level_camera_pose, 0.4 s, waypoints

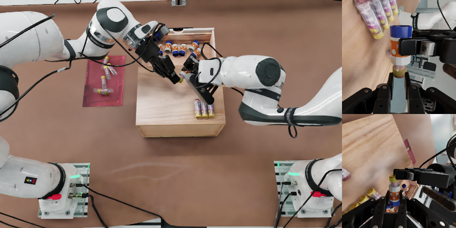R 40 756 422, -53 74 41, -58 -67 46, 28. L -5 754 387, 68 41 -61, 35 -91 -22, 20. Camera 1046, -3 95 32, 100 3 0
R510689355447574541442433546028 L499689347568541439535409478020

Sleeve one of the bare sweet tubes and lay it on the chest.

R510689355447574541441433545000 L499689347568541439534409477000
